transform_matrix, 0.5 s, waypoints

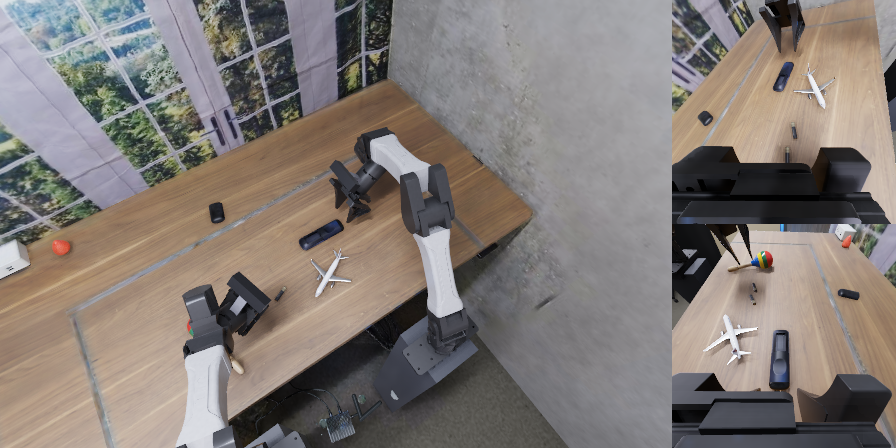R 424 -249 60, 1 76 -65, 100 -3 -1, 55. L 320 106 87, 39 -67 -64, -92 -30 -25, 39. Camera -48 97 991, 42 -28 -86, -56 -83 0
right matrix: 0.026 1.000 0.013 0.424 0.649 -0.026 0.761 -0.249 0.761 -0.011 -0.649 0.060; gripper: 0.055
left matrix: 0.018 -0.921 0.389 0.320 -0.684 -0.296 -0.667 0.106 0.729 -0.254 -0.635 0.087; gripper: 0.039

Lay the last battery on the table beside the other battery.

done
